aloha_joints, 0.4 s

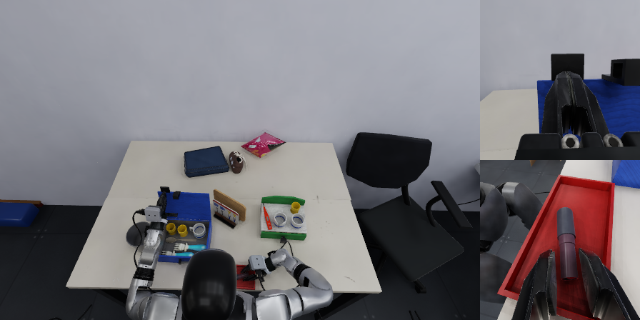R joints -33 -62 57 4 32 -21 58, 157 -81 18, -21 84 -49, 97 24 0, 25. L joints -20 40 4 -9 -38 0 4, 386 226 227, 96 -8 28, -8 -100 1, 0. Camera -116 -47 1008, 66 -2 -75, -1 -100 1
[-0.355, 0.703, 0.077, -0.156, -0.662, -0.002, 0.074, 0.00, -0.574, -1.080, 1.002, 0.062, 0.552, -0.372, 1.014, 0.30]

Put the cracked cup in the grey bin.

[-0.311, 0.704, 0.090, -0.185, -0.667, -0.014, 0.069, 0.00, -0.577, -1.104, 0.997, 0.053, 0.575, -0.376, 1.032, 0.30]
